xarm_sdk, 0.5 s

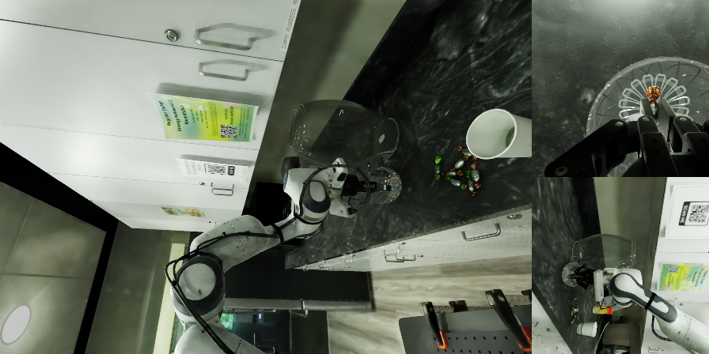R 563 69 36, 0 -1 -100, 50 87 -1, 13. Camera 131 -597 552, 54 83 -13, 0 -16 -99
arm.set_servo_cartesian([562.8, 68.7, 35.7, -179.6, 0.1, 150.3])
arm.set_gripper_position(128)

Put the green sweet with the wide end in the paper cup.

arm.set_servo_cartesian([561.3, 71.7, 37.7, -179.9, -0.4, 150.3])
arm.set_gripper_position(273)
